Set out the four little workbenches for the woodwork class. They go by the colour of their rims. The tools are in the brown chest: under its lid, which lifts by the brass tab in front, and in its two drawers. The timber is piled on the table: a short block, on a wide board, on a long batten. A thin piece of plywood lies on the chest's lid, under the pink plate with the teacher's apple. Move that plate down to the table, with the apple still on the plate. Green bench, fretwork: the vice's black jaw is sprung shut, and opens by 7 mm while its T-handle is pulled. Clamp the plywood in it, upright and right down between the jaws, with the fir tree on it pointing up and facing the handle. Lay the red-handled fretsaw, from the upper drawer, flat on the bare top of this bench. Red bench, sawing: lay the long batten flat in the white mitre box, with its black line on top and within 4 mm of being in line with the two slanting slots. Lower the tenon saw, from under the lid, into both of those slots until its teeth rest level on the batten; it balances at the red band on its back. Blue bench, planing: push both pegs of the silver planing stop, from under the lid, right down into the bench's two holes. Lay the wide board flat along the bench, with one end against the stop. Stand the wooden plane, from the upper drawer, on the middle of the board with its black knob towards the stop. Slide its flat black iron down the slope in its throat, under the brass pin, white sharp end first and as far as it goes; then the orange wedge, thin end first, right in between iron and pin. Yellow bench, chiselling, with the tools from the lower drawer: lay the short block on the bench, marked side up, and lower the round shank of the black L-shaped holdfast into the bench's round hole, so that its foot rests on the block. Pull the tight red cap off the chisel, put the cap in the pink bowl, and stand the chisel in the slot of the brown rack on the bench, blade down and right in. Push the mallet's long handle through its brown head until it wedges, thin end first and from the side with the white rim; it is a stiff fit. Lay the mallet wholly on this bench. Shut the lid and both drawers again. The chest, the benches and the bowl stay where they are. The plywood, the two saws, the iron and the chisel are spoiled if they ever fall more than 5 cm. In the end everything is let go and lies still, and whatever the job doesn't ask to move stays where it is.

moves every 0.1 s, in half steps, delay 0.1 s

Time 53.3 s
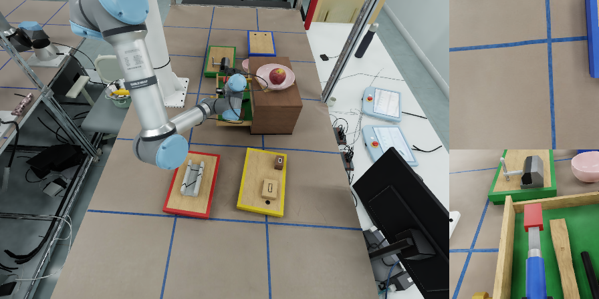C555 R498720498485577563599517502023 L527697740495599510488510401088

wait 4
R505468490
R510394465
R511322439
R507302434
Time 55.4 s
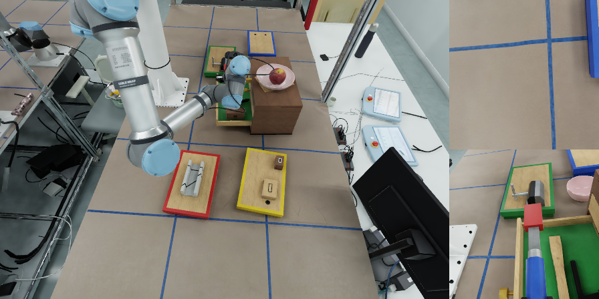C555 R498693489485577563598517502023 L527697740495599510488510401088

L500500500500500500460
hold
L500500500500500500473
L500500500500500500488
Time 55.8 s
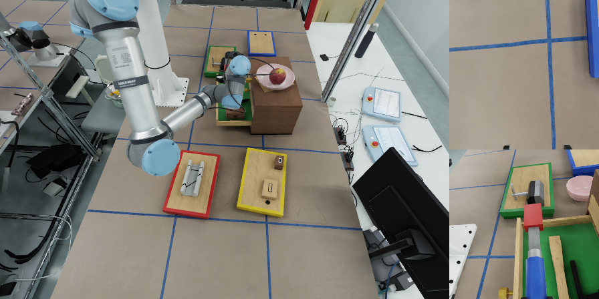C555 R498693489485577563599517502023 L527697740495599510488510401053

hold
hold
hold
hold
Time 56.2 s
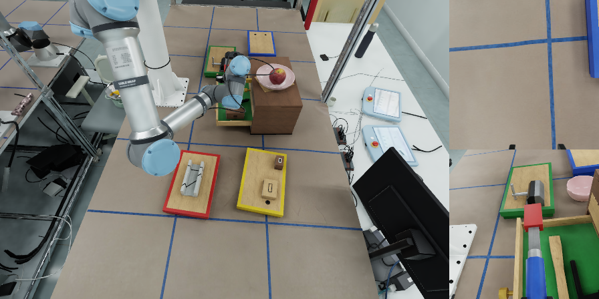C555 R498693489485577563598517502023 L527697740495599510488510401046

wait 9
L511500485500504500500
L539502444502516498500
L577504374502534498500
L619508281504558494500
L604508302502552496500
L617514221500568492500
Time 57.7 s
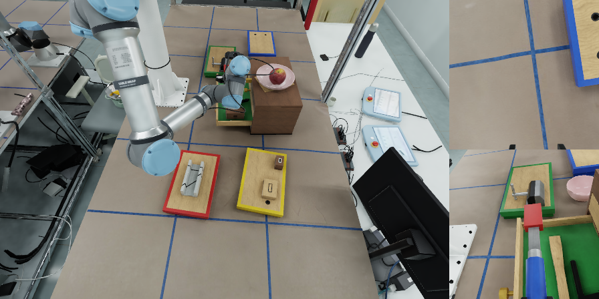C555 R498693489485577563598517502023 L535697728497599512477511403046

L584512279500552494500
L587520185496570492500
L561516248496554494500
L551522143490574493500
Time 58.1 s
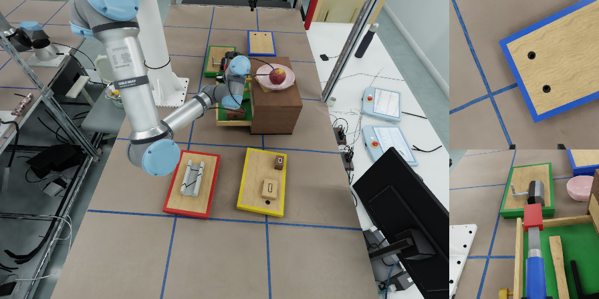C555 R498693489485577563598517502023 L547699697503599512454512412046

L531516216492558492500
L517512283492544494500
L492514190486558493500
L487510254488546495500
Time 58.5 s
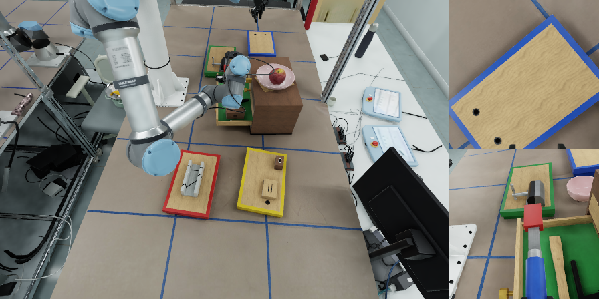C555 R498693489485577563598517502023 L552701663508599507434511426046

L450508126480568493500
L452504198482554495500
L456502268486542495500
L412492190478554495500
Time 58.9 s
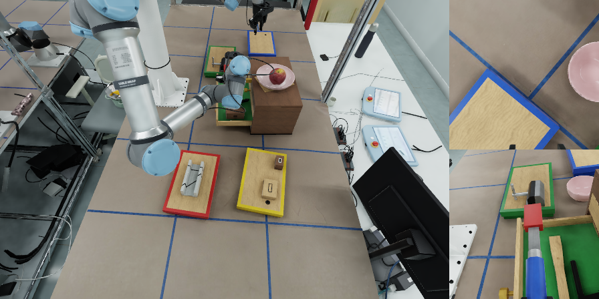C555 R498693489485577563598517502023 L549702627511599498419508442046

L425492260482542495500
L436492307484534497500
L386478230476548497500
L405480287480538497500
